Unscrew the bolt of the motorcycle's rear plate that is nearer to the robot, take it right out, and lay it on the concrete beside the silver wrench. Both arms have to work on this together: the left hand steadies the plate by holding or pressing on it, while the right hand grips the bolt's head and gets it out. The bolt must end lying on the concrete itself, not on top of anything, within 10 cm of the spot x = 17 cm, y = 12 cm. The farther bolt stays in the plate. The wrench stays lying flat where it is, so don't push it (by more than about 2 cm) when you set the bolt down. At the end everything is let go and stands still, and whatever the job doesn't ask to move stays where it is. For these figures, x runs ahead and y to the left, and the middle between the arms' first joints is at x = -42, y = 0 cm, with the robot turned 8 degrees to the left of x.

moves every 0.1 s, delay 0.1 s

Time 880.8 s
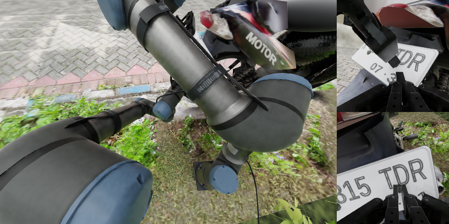C561 R538578371578561513513505401009 L535583361554489584582483445000

R500500501453463492492
R500500501451462491492
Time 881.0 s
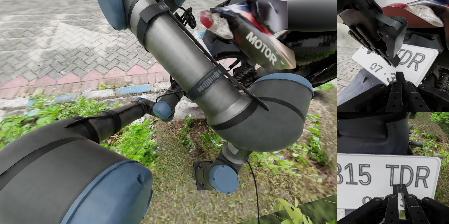C561 R538578371578561513530482406009 L535583361554489584582483445000

R500500500451462491492
R499499500451462491492
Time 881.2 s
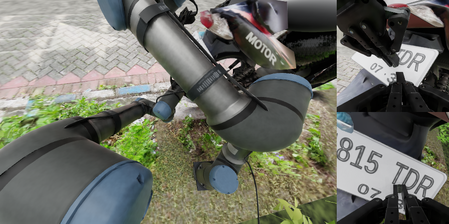C561 R538578371578561513548454426009 L535583361554489584582483445000

R498499500451461492492
R498498500450462492492
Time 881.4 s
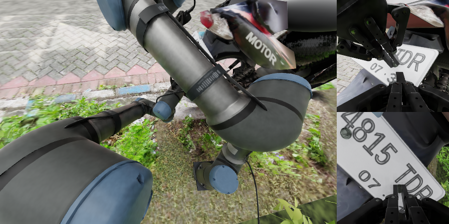C561 R538578371579560513560432458009 L535583361554489584582483445000

R497498500451462492492
R496497500453464491492
